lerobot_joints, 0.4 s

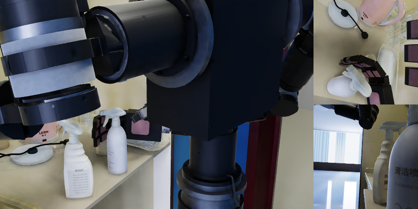R joints 121 -71 -134 -56 -4 -27 127, 500 -126 179, 17 60 78, 36 70 -62, 101, tips -31 88 163, 27 193 214, 22 220 190, 22 238 158. L joints 16 87 152 95 -20 -35 149, 503 -81 362, -23 -82 -53, -97 22 8, 61, tips -22 -98 159, -22 -160 172, -27 -182 148, -27 -200 119. Torso joints 29. Base. Camera -517 816 757, 64 -69 -34, -73 -68 0
{"right_j1.pos": 121.0, "right_j2.pos": -70.7, "right_j3.pos": -133.6, "right_j4.pos": -56.4, "right_j5.pos": -3.8, "right_j6.pos": -26.7, "right_j7.pos": 126.9, "right_grip.pos": 86, "right_thumb_x.pos": -31.5, "right_thumb_y.pos": 88.4, "right_thumb_z.pos": 163.4, "right_index_x.pos": 26.6, "right_index_y.pos": 193.4, "right_index_z.pos": 213.5, "right_middle_x.pos": 22.1, "right_middle_y.pos": 220.1, "right_middle_z.pos": 189.8, "right_ring_x.pos": 22.0, "right_ring_y.pos": 238.0, "right_ring_z.pos": 158.2, "left_j1.pos": 16.3, "left_j2.pos": 86.6, "left_j3.pos": 152.4, "left_j4.pos": 95.0, "left_j5.pos": -19.6, "left_j6.pos": -35.1, "left_j7.pos": 148.6, "left_grip.pos": 50, "left_thumb_x.pos": -22.4, "left_thumb_y.pos": -97.7, "left_thumb_z.pos": 158.6, "left_index_x.pos": -21.9, "left_index_y.pos": -160.5, "left_index_z.pos": 172.4, "left_middle_x.pos": -26.9, "left_middle_y.pos": -181.9, "left_middle_z.pos": 147.5, "left_ring_x.pos": -26.5, "left_ring_y.pos": -199.9, "left_ring_z.pos": 119.2, "t1.pos": 28.5, "forward.pos": 0.0, "left.pos": 0.0, "turn_left.pos": 0.0}

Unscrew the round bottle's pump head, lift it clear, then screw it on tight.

{"done": true}
